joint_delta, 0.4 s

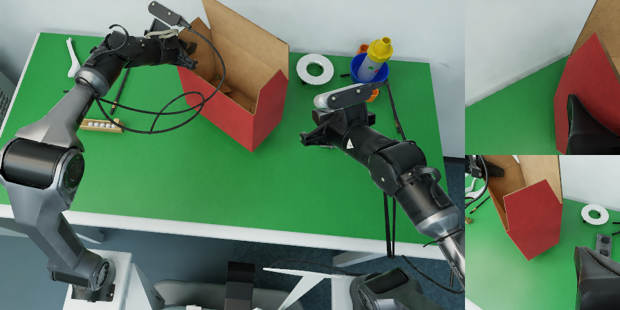R joints 26 67 -54 2 30 1, 312 -151 254, 70 35 -63, 42 -91 -4, 0. L joints -8 108 -86 -49 33 58, 505 131 202, 62 -51 -60, -60 -80 6, 3. Camera -30 1 861, 38 2 -93, 7 -100 0

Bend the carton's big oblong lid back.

R659623381140523938500 L497512518457469577497
